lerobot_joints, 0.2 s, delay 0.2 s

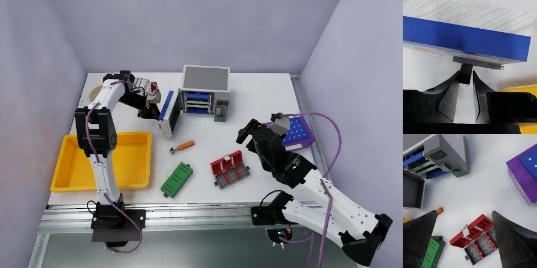R joints 42 44 44 -32 37 48, 242 -194 220, 90 0 -43, -19 -89 -41, 83. L joints -3 124 105 -73 55 95, 408 166 112, -7 -82 -57, -100 10 -2, 19. Camera -168 7 956, 49 -2 -87, -3 -100 1
{"right_j1.pos": 41.7, "right_j2.pos": 43.8, "right_j3.pos": 43.8, "right_j4.pos": -32.4, "right_j5.pos": 37.2, "right_j6.pos": 48.5, "right_grip.pos": 100, "left_j1.pos": -2.5, "left_j2.pos": 124.1, "left_j3.pos": 105.0, "left_j4.pos": -73.4, "left_j5.pos": 55.3, "left_j6.pos": 94.8, "left_grip.pos": 23}

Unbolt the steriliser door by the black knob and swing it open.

{"right_j1.pos": 41.7, "right_j2.pos": 43.8, "right_j3.pos": 43.8, "right_j4.pos": -32.4, "right_j5.pos": 37.2, "right_j6.pos": 48.5, "right_grip.pos": 100, "left_j1.pos": 0.2, "left_j2.pos": 136.4, "left_j3.pos": 123.9, "left_j4.pos": -89.4, "left_j5.pos": 57.5, "left_j6.pos": 105.0, "left_grip.pos": 17}
